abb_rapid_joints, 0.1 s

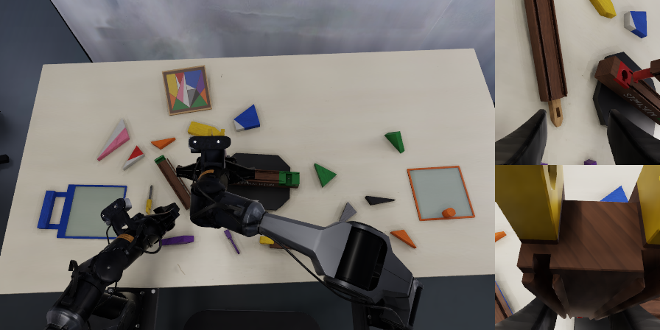R joints 67 116 -96 -42 62 85, 312 70 178, 66 -2 -75, -5 -100 -1, 34. L joints -12 50 -10 -48 14 -2, 206 196 127, 65 -33 -69, 24 -77 59, 42. Camera 7 6 907, 37 0 -93, -3 -100 -1
T_ROB_R: MoveAbsJ [66.6,116.3,-95.7,-42.1,62.3,85.2], vmax, fine, tool0;
T_ROB_R: g_MoveTo 34.0;
T_ROB_L: MoveAbsJ [-12.5,49.8,-10.3,-48.1,14.1,-1.9], vmax, fine, tool0;
T_ROB_L: g_MoveTo 41.9;

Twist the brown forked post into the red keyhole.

T_ROB_R: MoveAbsJ [67.6,118.9,-95.1,-47.0,62.9,91.4], vmax, fine, tool0;
T_ROB_R: g_MoveTo 0.0;
T_ROB_L: MoveAbsJ [-12.5,49.8,-10.3,-48.0,14.1,-2.1], vmax, fine, tool0;
T_ROB_L: g_MoveTo 42.5;
